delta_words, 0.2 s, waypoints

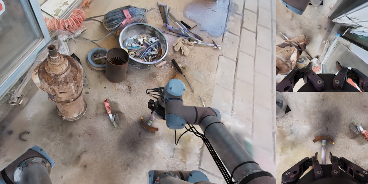R 261 914 369, 0 100 2, -88 0 47, 47. L -447 585 349, -2 88 47, -100 -1 -1, 88. Camera 999, 15 87 47, 99 -17 0

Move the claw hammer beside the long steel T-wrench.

R left 7 down 15 near 2 tipnear 1 cw 1 open 1
